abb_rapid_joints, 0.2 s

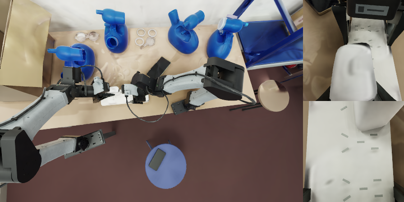R joints 56 88 30 7 -13 -16, 160 -6 34, 15 64 -76, 97 -24 -1, 72. L joints -23 87 40 -25 52 65, 200 79 90, -13 -80 -58, -99 14 3, 33. Camera -12 -6 728, 14 -15 -98, -35 -93 9
T_ROB_R: MoveAbsJ [55.9,88.2,30.3,6.6,-13.4,-15.8], vmax, fine, tool0;
T_ROB_R: g_MoveTo 72.5;
T_ROB_L: MoveAbsJ [-23.3,86.7,40.4,-24.9,52.1,64.5], vmax, fine, tool0;
T_ROB_L: g_MoveTo 32.6;

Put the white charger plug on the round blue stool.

T_ROB_R: MoveAbsJ [56.0,88.4,29.8,5.4,-12.7,-16.0], vmax, fine, tool0;
T_ROB_R: g_MoveTo 32.4;
T_ROB_L: MoveAbsJ [-23.3,85.8,40.7,-24.0,55.9,64.2], vmax, fine, tool0;
T_ROB_L: g_MoveTo 0.0;
